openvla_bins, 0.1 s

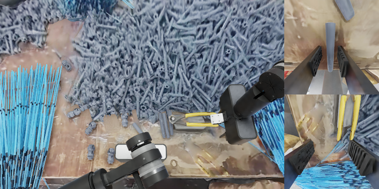R 252 98 637, 1 42 91, -1 -91 42, 60. L -1 220 700, 2 42 91, 100 0 -2, 30. Camera 746, -1 -42 -91

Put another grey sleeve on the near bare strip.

128 128 128 128 128 128 192 128 125 121 128 127 127 94
